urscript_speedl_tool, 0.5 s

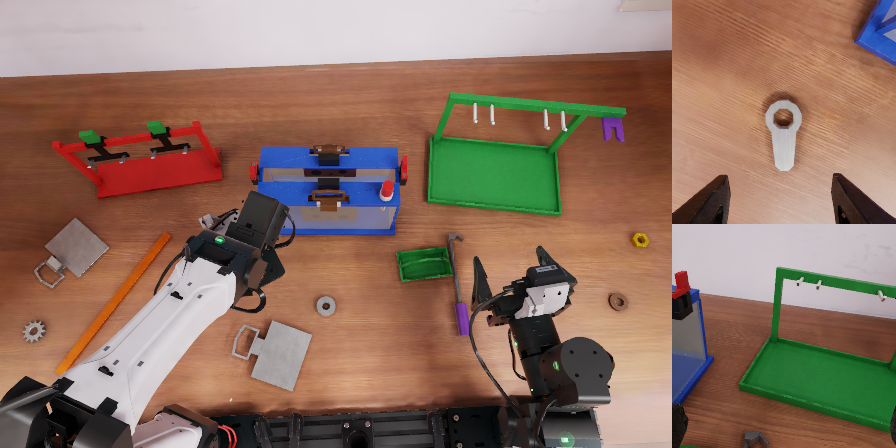R 258 630 181, -13 12 98, 98 -10 14, 91. L -150 726 188, -13 96 23, 88 1 48, 47. Camera 797, 0 94 35, 100 0 0

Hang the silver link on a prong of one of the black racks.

speedl(in_tool([0.000, 0.000, 0.000, 0.00, 0.00, 0.00]), a=5) # right
rq_move(0) # right
speedl(in_tool([-0.008, -0.007, 0.046, 0.01, -0.03, 0.02]), a=5) # left
rq_move(126) # left
